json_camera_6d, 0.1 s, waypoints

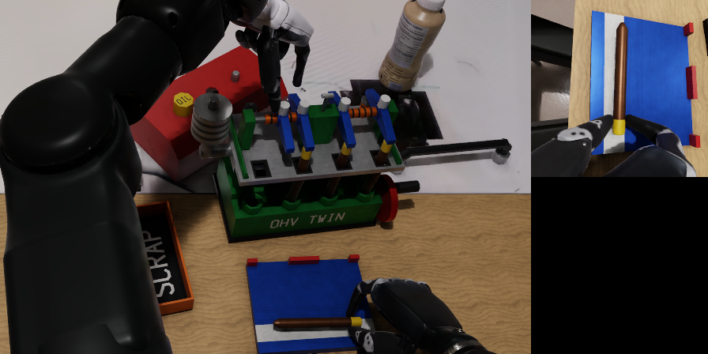R 103 177 821, -59 35 73, -9 -93 37, 11, tips 0 98 169, -1 133 177, -14 100 120, -32 100 119, -50 103 119. L 24 -102 802, 8 82 57, 40 -55 73, 55, tips -2 88 168, -6 155 175, 7 102 116, 26 106 115, 44 111 111. Camera 759, 16 -60 -78
{"right": {"position": [0.103, 0.177, 0.821], "rotation": [-0.805, -0.151, -0.574, -0.087, -0.926, 0.367], "gripper": 0.011, "thumb": [0.000, 0.098, 0.169], "index": [-0.001, 0.133, 0.177], "middle": [-0.014, 0.100, 0.120], "ring": [-0.032, 0.100, 0.119], "little": [-0.050, 0.103, 0.119]}, "left": {"position": [0.024, -0.102, 0.802], "rotation": [-0.911, -0.172, 0.374, 0.403, -0.552, 0.730], "gripper": 0.055, "thumb": [-0.002, 0.088, 0.168], "index": [-0.006, 0.155, 0.175], "middle": [0.007, 0.102, 0.116], "ring": [0.026, 0.106, 0.115], "little": [0.044, 0.111, 0.111]}}

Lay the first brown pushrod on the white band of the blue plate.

{"right": {"position": [0.102, 0.181, 0.824], "rotation": [-0.806, -0.144, -0.574, -0.092, -0.927, 0.362], "gripper": 0.032, "thumb": [0.000, 0.098, 0.169], "index": [-0.001, 0.133, 0.177], "middle": [-0.014, 0.100, 0.120], "ring": [-0.032, 0.100, 0.119], "little": [-0.050, 0.103, 0.119]}, "left": {"position": [0.024, -0.102, 0.802], "rotation": [-0.913, -0.174, 0.370, 0.401, -0.558, 0.727], "gripper": 0.060, "thumb": [-0.002, 0.089, 0.167], "index": [-0.006, 0.154, 0.175], "middle": [0.007, 0.102, 0.116], "ring": [0.026, 0.106, 0.115], "little": [0.044, 0.111, 0.111]}}
